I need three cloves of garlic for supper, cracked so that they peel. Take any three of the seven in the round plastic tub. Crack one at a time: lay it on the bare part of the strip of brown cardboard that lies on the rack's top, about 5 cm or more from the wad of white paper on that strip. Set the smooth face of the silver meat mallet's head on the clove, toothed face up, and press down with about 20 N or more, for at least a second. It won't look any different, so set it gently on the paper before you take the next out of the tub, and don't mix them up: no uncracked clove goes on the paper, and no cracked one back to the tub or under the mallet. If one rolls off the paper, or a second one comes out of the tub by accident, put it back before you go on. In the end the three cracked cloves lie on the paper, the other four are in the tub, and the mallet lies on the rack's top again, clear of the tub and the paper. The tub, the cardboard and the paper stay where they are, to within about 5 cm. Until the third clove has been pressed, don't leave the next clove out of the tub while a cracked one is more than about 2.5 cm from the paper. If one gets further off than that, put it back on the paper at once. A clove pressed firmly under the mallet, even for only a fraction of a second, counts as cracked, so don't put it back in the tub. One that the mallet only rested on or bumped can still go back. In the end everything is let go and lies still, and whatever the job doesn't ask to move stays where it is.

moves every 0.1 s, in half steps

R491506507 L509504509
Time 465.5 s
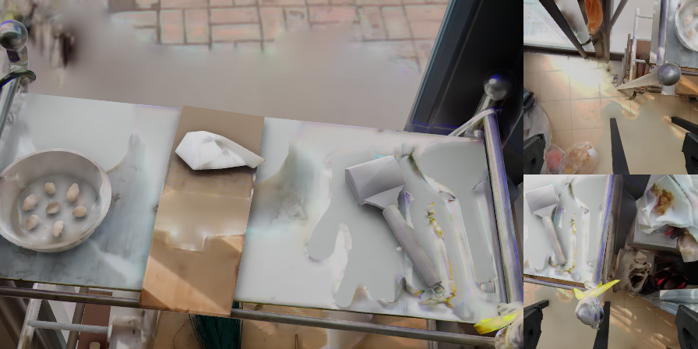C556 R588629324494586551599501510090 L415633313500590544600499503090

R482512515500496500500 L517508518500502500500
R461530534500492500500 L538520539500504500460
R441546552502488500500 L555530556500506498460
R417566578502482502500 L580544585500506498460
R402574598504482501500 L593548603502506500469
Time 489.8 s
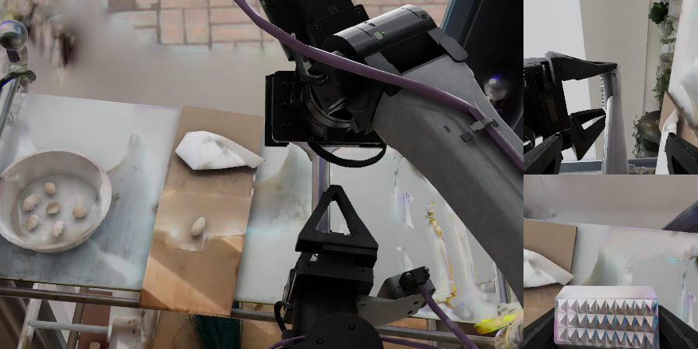C556 R528652367499587549600499503060 L531654336508502600495600498067

R500490500 L426488416497492492500
R500492500 L373466441495486481500
L350462499483472456500
L353472545472462440500
L371498571460456427464
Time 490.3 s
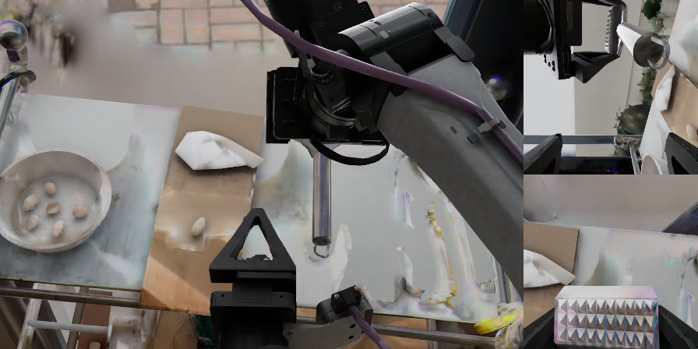C556 R528650367498586551600500503060 L511648330500509600513599491060

R500504500 L380526573450458427464
R500504500 L376536576438456414480
R500504500 L366536575432454403500
R500504500 L356536577427450394500
R500504500 L355540569422450391500
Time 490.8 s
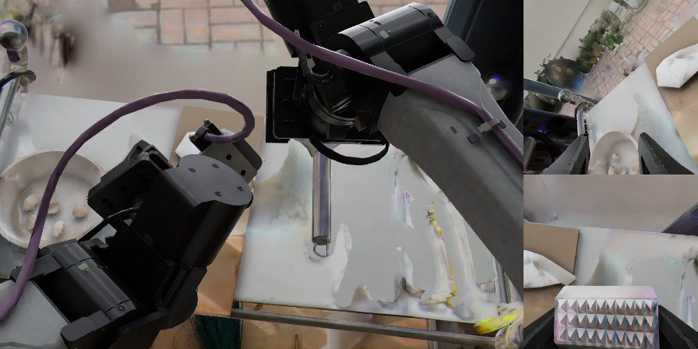C556 R528650367498586551600500503060 L486647351487545588568569475032

R500504500 L366544561420452391500
R500504500 L379546555420454391500
R493506491 L412572544423462409500
R483508484500500502490 L440600528426472425500
R462512463503498504490 L480610499438486453500
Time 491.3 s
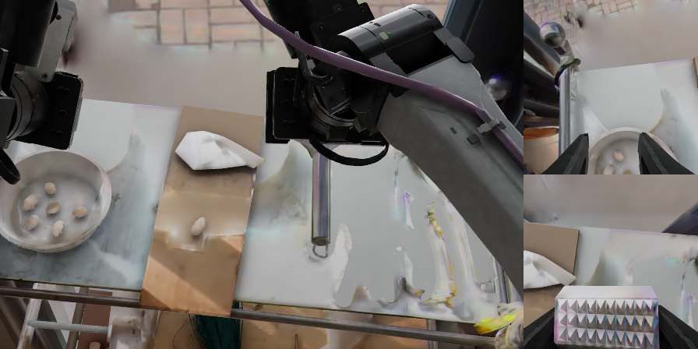C556 R528651366498586551600501503060 L459650368501577564599510487032

R444516442505498505490 L507596483453496473500
R412516414507498509490 L517558479470500487500
R392514403512500512490 L510528488485498492500
R387516400514502514490 L505512495491498495500
R390520402514506514490 L501510496494496499500
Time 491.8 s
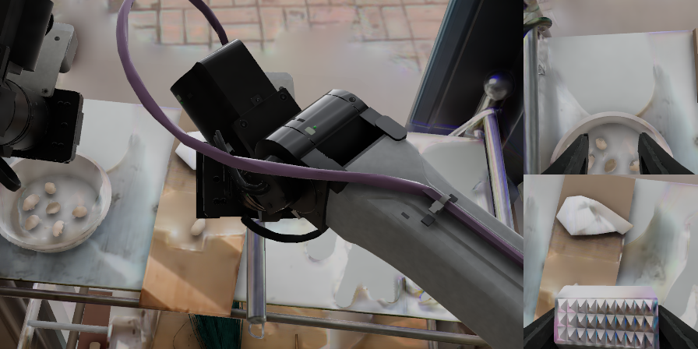C556 R509655347490585552599506510060 L461658366508585552599499486032

R416536428511510508490 L500510498494498499500
R438548451508512501490 L498510498494498501500
R473550482503514495490 L498510498
R495552505500514490490 L496512499
R506552511500512488490 L496510499
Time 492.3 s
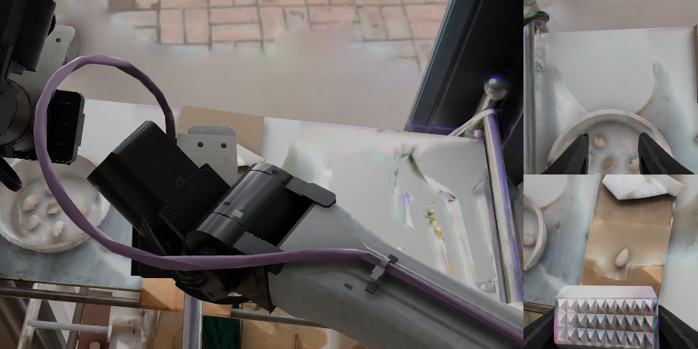C556 R497659337486583555599510509060 L461659366508586550599499487032

R507548509500508488490 L496504501
R507536507500506490490
R507532507500506490490
R509532505500504490490
R509532505500504488490
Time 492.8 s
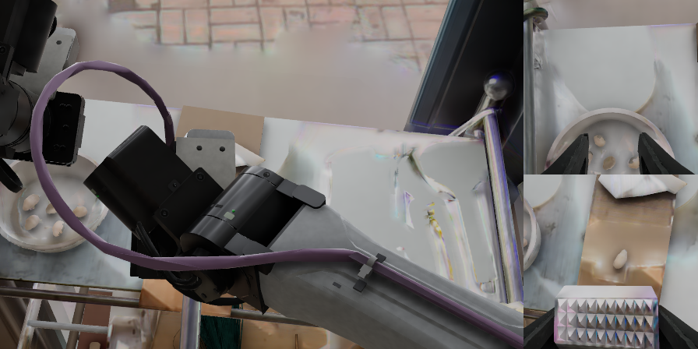C556 R497661338488583555599509507060 L461660366508587549599499487032

R509530503498504490490
R506524501499502492490
R504514499
hold
hold
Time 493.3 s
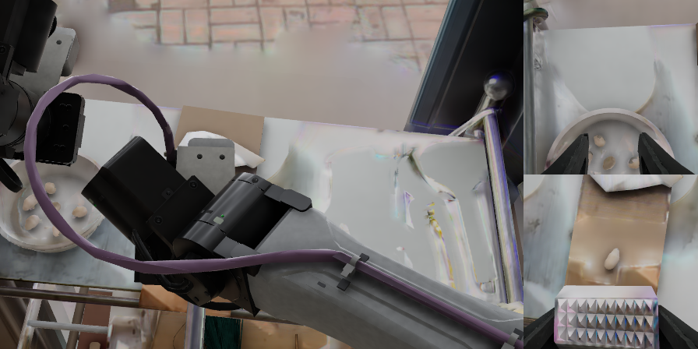C556 R498664338492583555600505506060 L461660366508587549599499487032

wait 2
R500500510
R499502518498500498490
R497510543
R494512568498500498490
R498522565495500495490
